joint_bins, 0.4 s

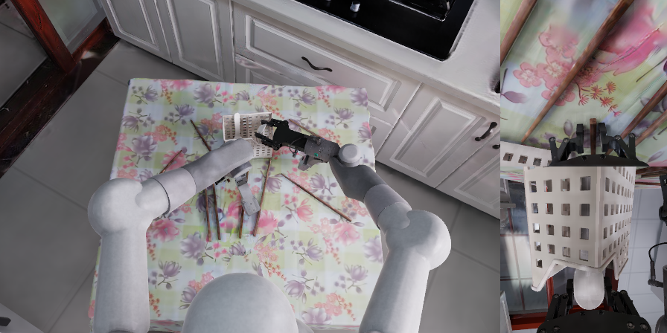R joints 77 25 -120 -44 -79 29 -46, 625 -30 157, 39 91 -13, -92 38 -5, 37. L joints -90 5 124 -58 -3 -4 -60, 533 77 13, 19 12 -98, -53 85 0, 19. Camera 39 1 1243, 40 0 -92, 2 -100 1

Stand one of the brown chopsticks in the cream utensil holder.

128 128 128 128 128 128 128 173 128 128 128 129 128 128 128 0
